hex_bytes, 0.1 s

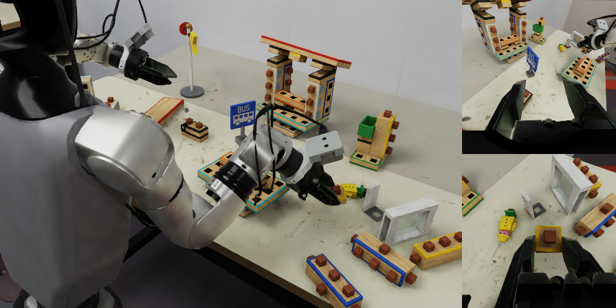R 183 478 587, 77 64 2, -1 5 -100, 31. L -135 374 862, 93 34 -15, -10 -16 -98, 49. Camera 541, 0 55 83, 100 0 0

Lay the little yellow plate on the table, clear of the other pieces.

7FD73C71B9D688C73FFFF8117F47ED80580E810637
